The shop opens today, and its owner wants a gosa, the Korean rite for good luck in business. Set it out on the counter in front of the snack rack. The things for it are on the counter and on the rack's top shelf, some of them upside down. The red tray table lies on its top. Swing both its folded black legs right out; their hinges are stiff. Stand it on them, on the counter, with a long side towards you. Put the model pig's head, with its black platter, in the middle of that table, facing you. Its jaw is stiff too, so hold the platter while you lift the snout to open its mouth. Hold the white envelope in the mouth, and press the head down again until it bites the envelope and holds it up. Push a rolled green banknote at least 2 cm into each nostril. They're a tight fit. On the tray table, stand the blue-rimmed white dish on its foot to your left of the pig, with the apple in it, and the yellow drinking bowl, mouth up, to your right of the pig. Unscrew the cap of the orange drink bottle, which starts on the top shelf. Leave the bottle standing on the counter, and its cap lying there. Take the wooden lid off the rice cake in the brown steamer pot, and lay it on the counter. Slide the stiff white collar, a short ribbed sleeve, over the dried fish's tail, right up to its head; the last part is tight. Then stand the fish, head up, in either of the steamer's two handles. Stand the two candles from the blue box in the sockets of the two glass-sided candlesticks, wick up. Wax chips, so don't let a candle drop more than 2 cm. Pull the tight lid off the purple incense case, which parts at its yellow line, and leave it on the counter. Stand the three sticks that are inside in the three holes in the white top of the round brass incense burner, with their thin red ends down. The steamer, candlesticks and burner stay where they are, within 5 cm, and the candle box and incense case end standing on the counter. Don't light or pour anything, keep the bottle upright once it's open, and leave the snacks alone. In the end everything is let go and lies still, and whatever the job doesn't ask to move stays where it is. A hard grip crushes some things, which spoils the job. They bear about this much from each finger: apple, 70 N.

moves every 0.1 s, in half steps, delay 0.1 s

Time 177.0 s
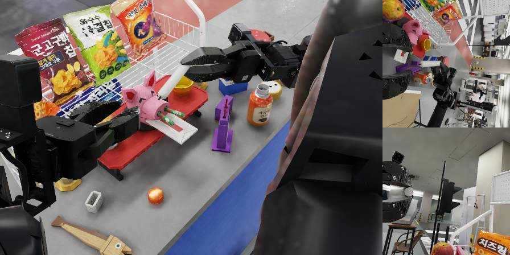C545 R492604397409478464477597499019e614621382 L474593356542532585591490459037e488553227

R469502426465504507490
R492502472489498500490
R499498507
R499498504
R499498504
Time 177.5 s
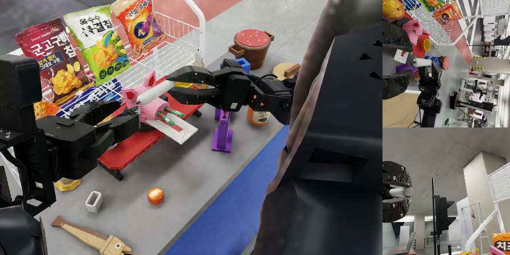C545 R486604385410467472472594479019e616620370 L474593356542532585591490459037e488553227

R499498504
R499498504
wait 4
L510506518499498499500
L518514535497498494500
L528516542497500492500
L527520541496498490500
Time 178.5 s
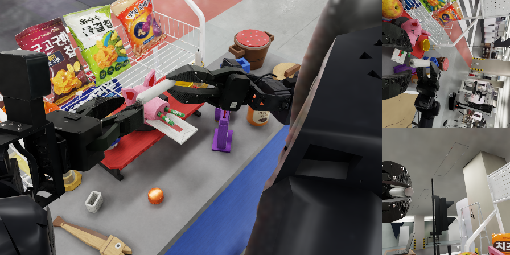C545 R486604385410467472472594479019e616620370 L475595361541532586591488461037e485553229

L523514528497500494500
L517510517
L508506509500500500463
L506502503500500500463
L503502500500500500473
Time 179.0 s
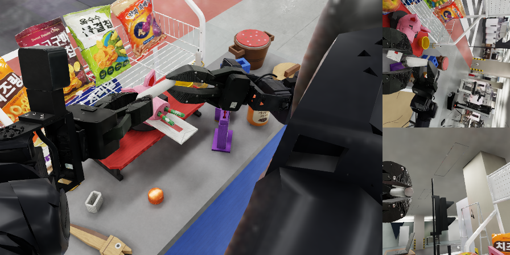C545 R486604385410467472472594479019e616620370 L478597367541532585591485461023e480553233

L503502500500500500482
L503502500500500500482
L503502500500500500482
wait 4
R501500499500500500522
R501500499500500500522
R501500499500500500519
R501502499500500500508
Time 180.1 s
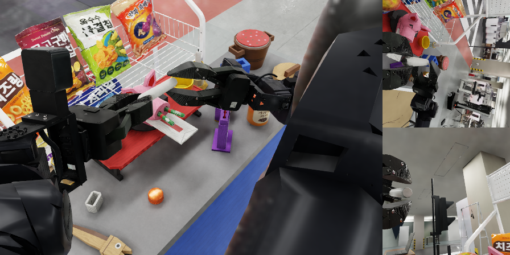C545 R486604385410467473472594479034e616620370 L479597367541532585591485461019e480553233

hold
hold
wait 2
R521508507
R545516514
R555524521e566482538 L477538511489516514490
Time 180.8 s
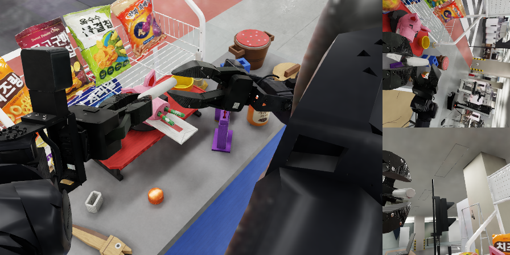C545 R489605386410466472472593478039e618619371 L479597367541532585591485461019e479552234

R555524519e572478547 L455576523479532530490
R531516506 L441576528476538538490
R508506500 L439564527473538538490
Re518492530 L432538528473534538490
Re524490538 L428520527474532540490
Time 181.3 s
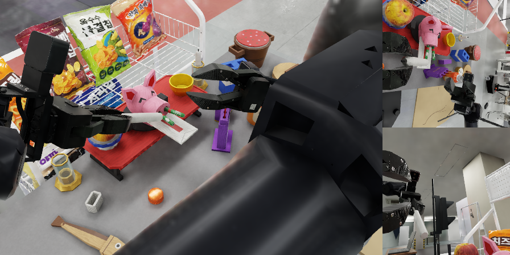C545 R497608389410467473472594479039e628616377 L467614371551560562578497438019e462549253

R500500494 L418508525473532541490
R500498494 L415502525473530541490
L408500529473528544490e473480600
Re517490534 L405506527470528544490e480486602
Re518490535 L407518534472524542490
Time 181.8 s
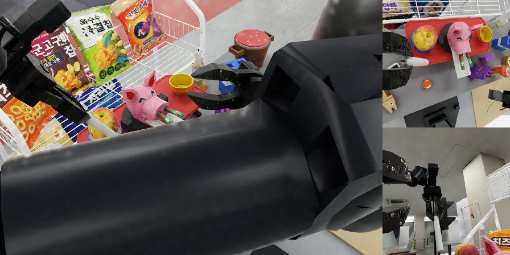C545 R497608389410467473472594479039e631615381 L445617376535589528557504418019e453542278

R500500494 L404530534473524544490
L409540528474522542490
L415544528476518538490
L449548517483510523490
Re508494523 L477550506491504511490
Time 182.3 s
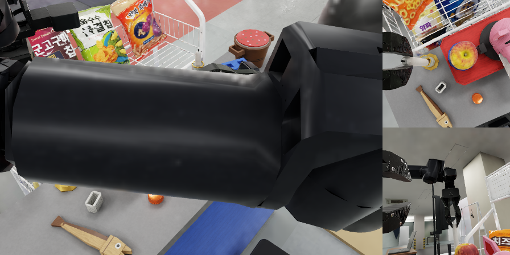C545 R497608389410467473472594478039e633614384 L422625384503600503540502408019e452540303

Re508494520 L492532497e499524507
L500514497e499516499
hold
hold
hold
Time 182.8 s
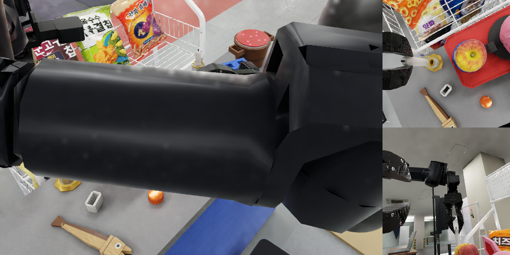C545 R497608389410467472472594479039e634614386 L420630384500600500538500408019e452543307

hold
hold
hold
hold
L500508500
L500518500501502499490
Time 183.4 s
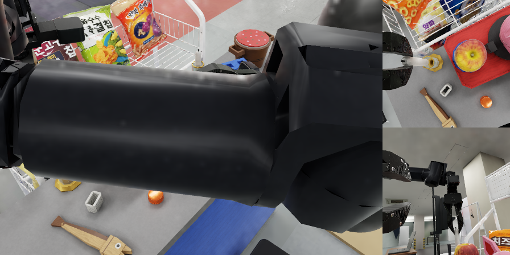C545 R497608389410467473472594479039e634614387 L420631384500600501538501408019e452543307

L499538499
L499552499
L503560497
L503560497
L501544496
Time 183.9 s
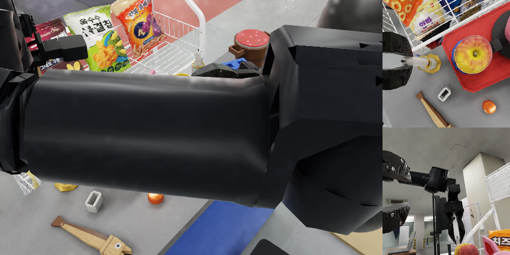C545 R497608389410467473472594479039e634614387 L420641384500600502538502407019e452548308

L501528499
L500514500
L500510500
L500508500
L500508500
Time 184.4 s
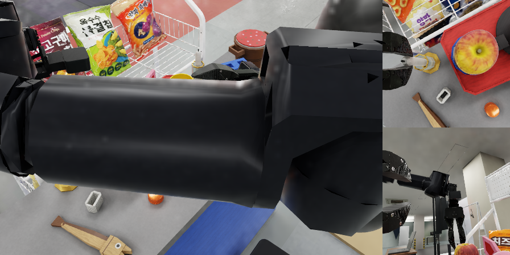C545 R497608389410467473472594479039e634614387 L420647384500600501538501407019e453551309

L501510499
L501512499
L501512499
L500510500
L500506500
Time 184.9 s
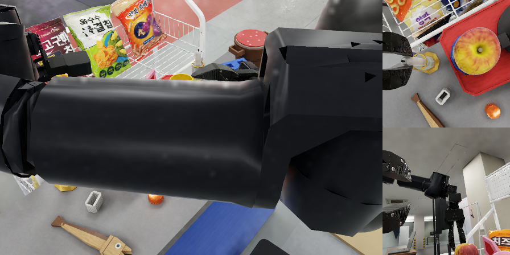C545 R497608389410467473472594479039e634614387 L420649384500600501538501407019e453552310

hold
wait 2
L500512500
L500524500
L499522499
L499514499
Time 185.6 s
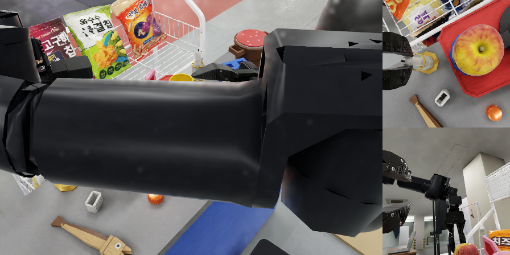C545 R497608389410467473472594479039e634614387 L420652384500600501538501407019e453554311

L500506500500500500518
L500502500500500500518
L500500500500500500515
L500500500500500500507
hold
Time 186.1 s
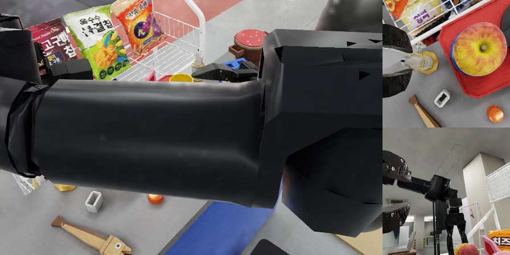C545 R497608389410467473472594479039e634614387 L420653384500600501538501407034e453554311

hold
hold
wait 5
L506464489501504501515
L511426480500510503515
L528446443501532510511
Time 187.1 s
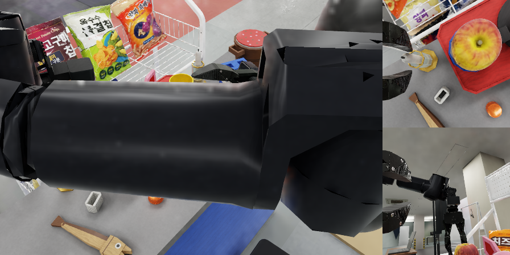C545 R497608389410467473472594479039e634614387 L421650382500600501535501406042e453552307

L550490411501554516505
L565532387497558514500
L562544395499556516500e506512387
L560562404500554514500e513526402
L560576410500548511500
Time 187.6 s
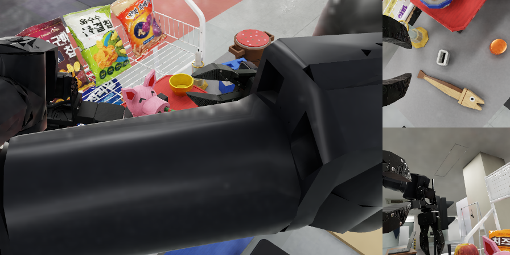C545 R497608389410467473472594479039e634614387 L433652360486599505488503401049e452548282

L560584410497546511500
L558588411496546510500
L538554445497526503500
L517518477
L497498503
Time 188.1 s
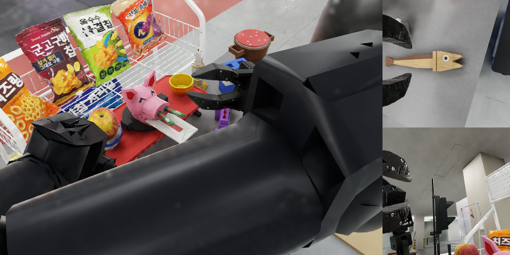C545 R497608389410467473472594479039e634614387 L445669342481598509456500410049e455553268

L497498503
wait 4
L496520501
L493540504
L494554500
L496556499
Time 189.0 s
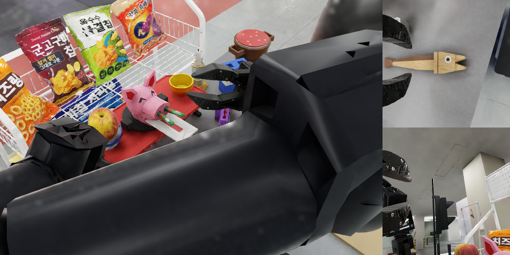C545 R497608389410467473472594479039e634614387 L443673344481598511456501410049e454554271

L497540497
L501526496
L501514499500500500460
L503508497500500500460
L503504497499498501460
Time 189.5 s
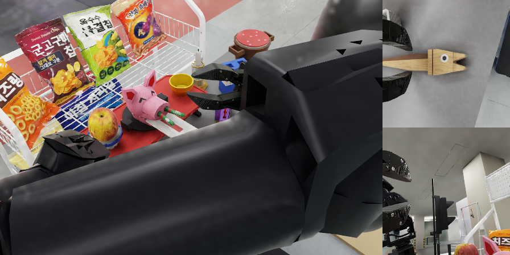C545 R497608389410467473472594479039e634614387 L442680344481598510455501410035e453557275

L503504497497498500471
L503504497499500499471
L503504497500500500471
L503502497
L503502497
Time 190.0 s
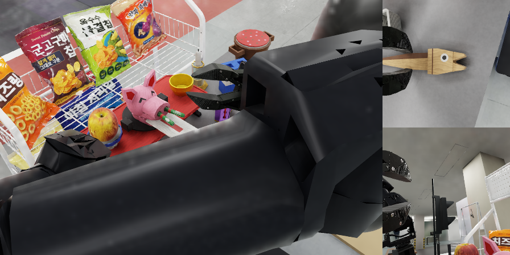C545 R497608389410467473472594479039e634614387 L442680344480597510456500410030e453557275

L503504497
L503502497
L503502497
L503502497
L503502497
L503502497
L503502497
L503502497
L503502497
L503502497
L503502497
R503540472513502487500 L507468501
R506578443527506473500 L513434507
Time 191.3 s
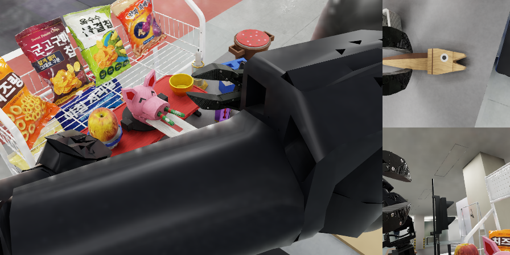C545 R497610388409469472474595481039e635613386 L443680344480598509456499410030e453557275

R510590428528506466500 L525408542503500503490
R511584426527506468500 L541402567506500506490
R507544456514504483500 L556404576507502504490
R506506483e513492504 L558404575506500506490
Re508496520 L558404578506500506490e491494537
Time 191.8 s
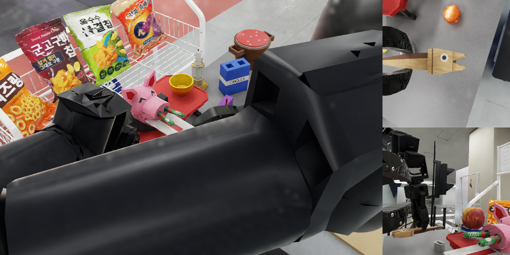C545 R499627375404496473495600502039e641609376 L453659354478597509458499409030e453552275

L561404578506502506490e491494545
L563408575506500506490
L565408574506502506490
L562406577506502506490
L561404575506502506490
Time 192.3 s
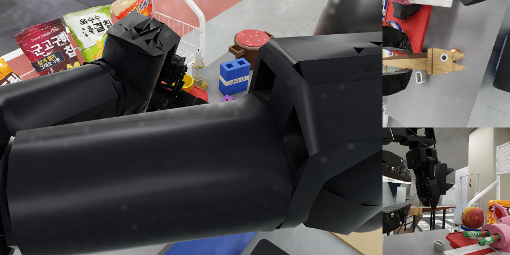C545 R499627374404496473496600502039e642608378 L469637371473596511459499409030e451549289

L537440548504502504490
L510476521
L497494503
L497494503
L497494503
L497494503
L497496503
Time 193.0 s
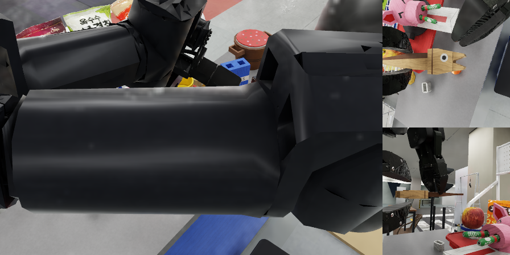C545 R499627374404496473495600502039e642609378 L475627378471595512459499409030e451545298

hold
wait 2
R477500494499500501500
R456502490494500503500
R446504486493500501500
R446506486493500501500
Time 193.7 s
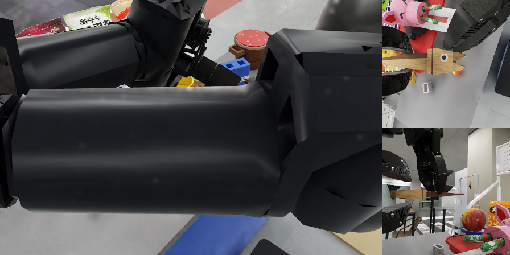C545 R493627373404494473494600500039e638611378 L475627378471595513459500409030e451545298

R462502490e472516520
R477502494e487508527
R492504494501498499461
R497502497500500500461
R500506500500500500471
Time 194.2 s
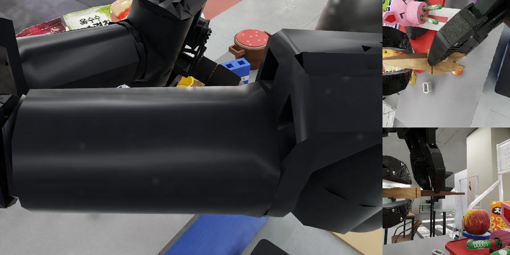C545 R486627371404493473493600497024e632615380 L475627379471595513459500409030e451545298

R501502499500500500482
R500502500499500499482
R500502500499500499482
hold
hold
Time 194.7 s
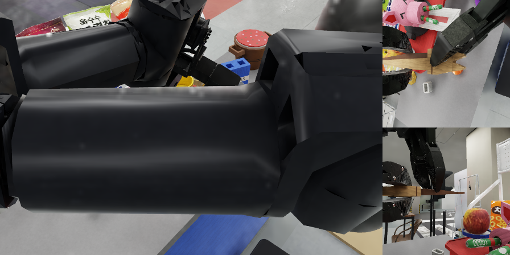C545 R486627371404493473493600497018e632615380 L475627379471595513459500409030e451545298

hold
hold
L503500500500500500522
L503500500500500500522
L500500500500500500519
L500500500500500500509
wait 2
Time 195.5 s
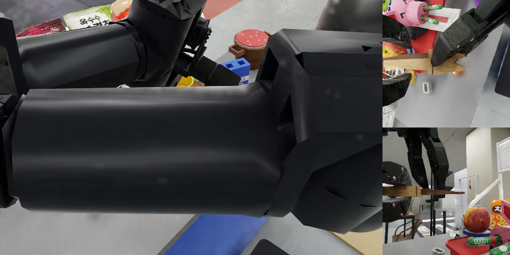C545 R486628371404493473494600497018e632615381 L475627379471595513459500409049e451545298

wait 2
L508476497
L516452493
R517492534521498493490 L516438496
R534484568541496482490e541472575 L516438496
R542474588550496482490e546462592 L497484494521474493510
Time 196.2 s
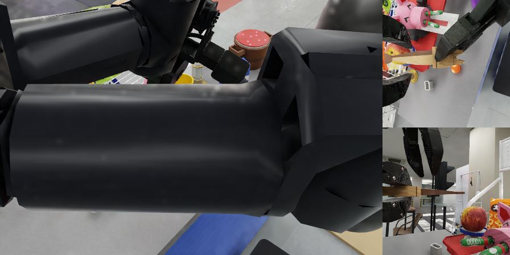C545 R489628375404501472499600506018e634613385 L478618377471595512459499409050e451543297

R542470582548494483490 L480530494542450486510
R544474584547494482490 L480560477545442480508
R544474584550494482490 L486564475544442479500
R525484548530496490490 L486566475542442477500
R506490511507498499490 L486566475542442477500
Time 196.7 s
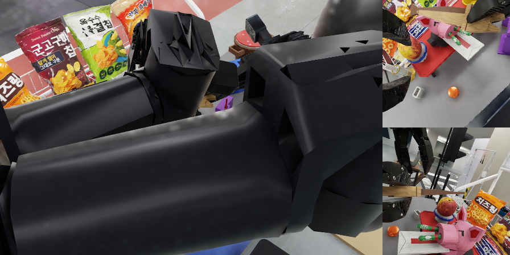C545 R499623397408529474514588546018e643602406 L472624377471588537506540409059e452556284

R501502496 L487568473541442479500
L490570473542442477500
L492568477544442476500e589656428
L489570475542440475500
L480572472545434475500e674658406
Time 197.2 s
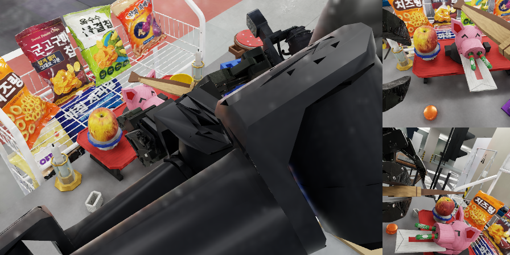C545 R500622397408529474514587547018e644601407 L466636375461573556553568448059e466585272

L477576466550430473500e725646406
L470582459552424473500e770626417
L461592446554416469500e796594443
L458600435552412468500e793558479
L462602431547418468500e747522516
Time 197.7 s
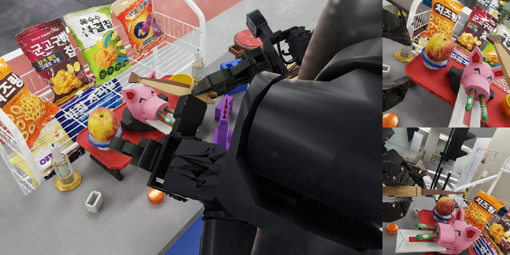C545 R500622397408529473514587547018e644601407 L460647375442554561575564514059e512613260

L475588446542432472500
L475568466545436477500
L477570472545438477500
L479568476545438477500e531506548
L477564477544438479500e479516527
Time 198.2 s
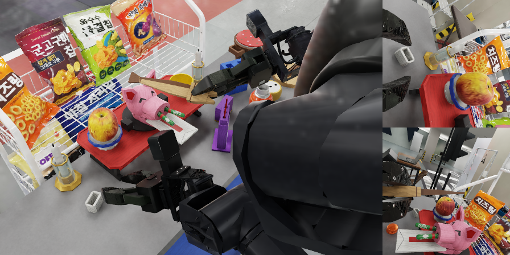C545 R500622397408529473514587547018e644601407 L453665366421546540555526579059e553615272

L473556487544444482500
L487534499527470490500
L499514504506494497500e486506503
Le487502496
L499498504
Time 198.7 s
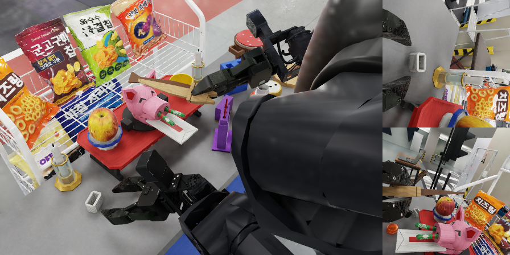C545 R500622397408529473514587547018e644601407 L449674363415547525529500596059e549618276

hold
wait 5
L483512506
L466522511
L455522511500502500500e442516504
L455520514e432514497
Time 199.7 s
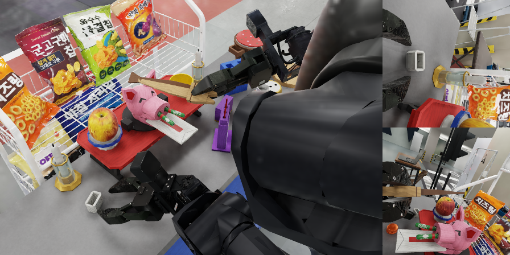C545 R500622397408529473514587547018e644601407 L445677365416547526529500596059e545619278

L463510511
L480504511
L492502506501500501460e475502494
L496502501501500501460e479500490
L499500501500502500460
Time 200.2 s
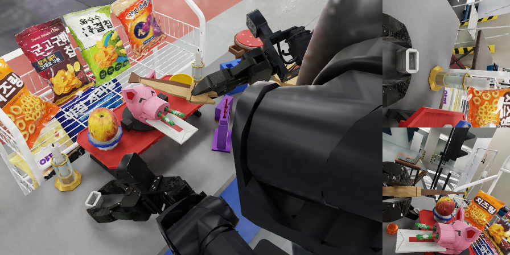C545 R500622397408529473514587547018e644601407 L439680366416547526530500595047e535621278

L500498503500500500460
L501498501500500500460
L501498501500500500460
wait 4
R473460510476510490490 L500470500
R446418517452520480490 L500440500
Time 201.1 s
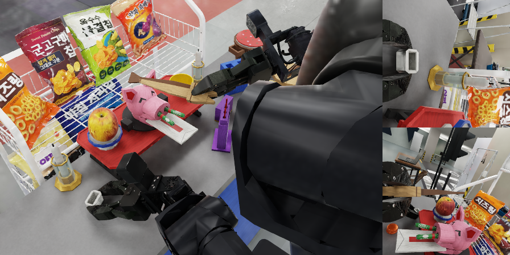C545 R499621397409531474517588543018e642602408 L439679367416547526530501595041e534621277

R432392522448522481490 L497404500e473494462
R432392517448520481490 L497390497e463492460
R432392517448522481490 L496376507
R432388514446522483490 L496374510503502503490
R432386511446520483490 L491378523506506511490
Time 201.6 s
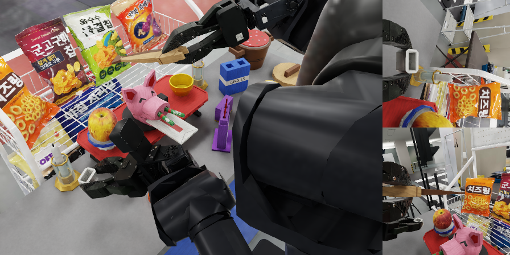C545 R483599404411539476542590491018e617613411 L440654367416548526530501595042e529620271

R432386514446520483490 L491382540506508517490e455502506
R434384513446520483490 L496400564506514523490e442502513
R432386514445522481490e326436555 L496408589508520531490
R458428506469512491490e409444559 L497428599508522537490
R486470497 L498440606508522537490
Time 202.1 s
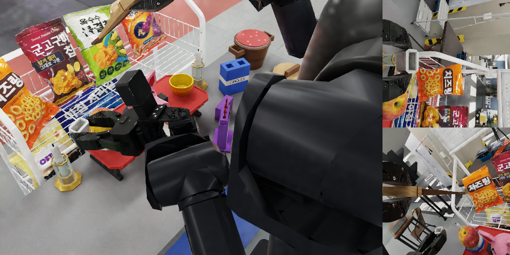C545 R468573408413542473549566443018e577611415 L438628382412528538540503591042e518620275

L498446606507522538490
Re514486528 L498444609507524538490
Re518482538 L497446607507524538490
L494442607508522540490
L496444609508522540490
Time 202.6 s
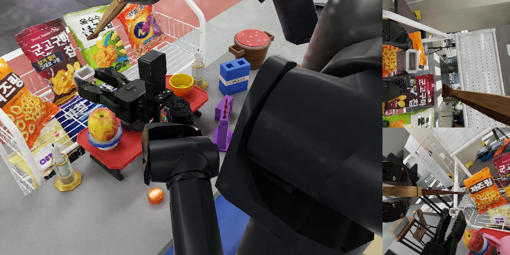C545 R467572408413542473549565442018e576606422 L438613409418494557556513582042e506620285

Re517482534 L497444607508522537490
Re518480535 L494468562504512521490
R501502504 L494488520501502507490e480492514
hold
hold
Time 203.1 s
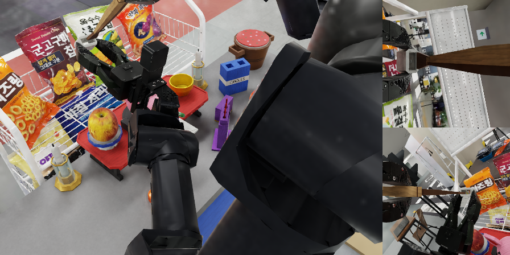C545 R467571408413542473549565442018e577605425 L438605425428476565561521576042e498618297

hold
hold
hold
hold
hold
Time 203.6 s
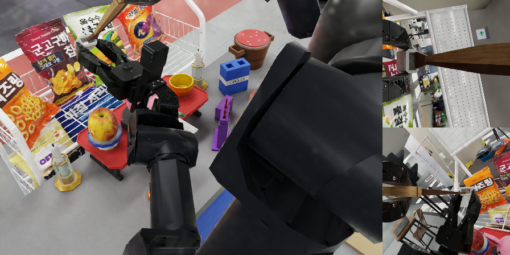C545 R467572408413542473550565442018e578604426 L438605425428476565561521576042e498617297

hold
R499500501 L503502494501498501490
R499502501 L507504490504498504490
R493508504 L514500492
R489514506e514492514 L514496494
R484522507e516494513 L518482493e487496487
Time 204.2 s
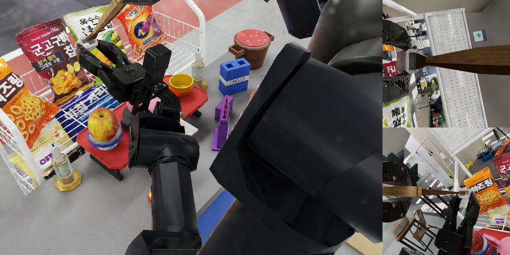C545 R466572408413542473549565442018e578604426 L439604424428473564560521577042e498618296

R483524511 L520480492e487496484
R480528508 L524474493
R477534517 L533460493
R473542527 L542446494507504501490
R472552534497506494490 L545428494511504503490
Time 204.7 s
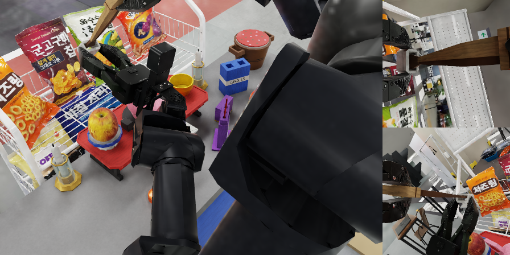C545 R461576408413541472550566443019e580604427 L442602421427476564559523577042e497617293

R479534516 L527468493
R482526510 L521484490
R483522508 L518482490
R486520508 L516484493
R489516508 L514488494
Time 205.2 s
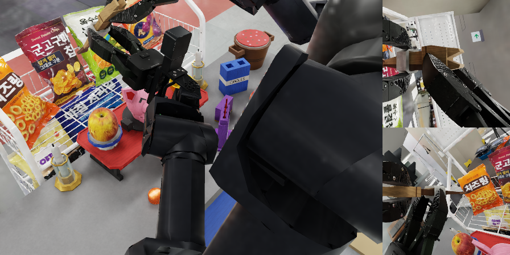C545 R456584412414542472550565443018e581606426 L448593419427474564560521577042e497617291

R489516508 L514486494e492496494
R490514507 L514486494e492496494
R491512508 L511486497
R493508507 L508490500
R497506506 L506494500
